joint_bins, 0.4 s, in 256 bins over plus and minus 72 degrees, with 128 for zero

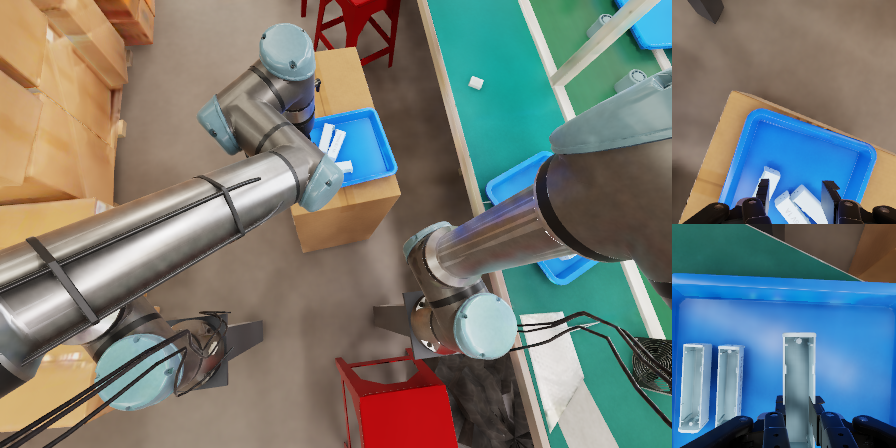R joints 17 -89 124 -125 -90 -9, 255 -673 103, 0 1 -100, 90 44 0, 23. L joints 39 -83 112 -125 -84 13, 453 8 142, 14 0 -99, 88 46 12, 46. Camera 68 -3 764, 27 -9 -96, -11 -99 6

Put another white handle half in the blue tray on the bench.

128 132 130 122 128 128 0 125 152 110 127 122 148 134
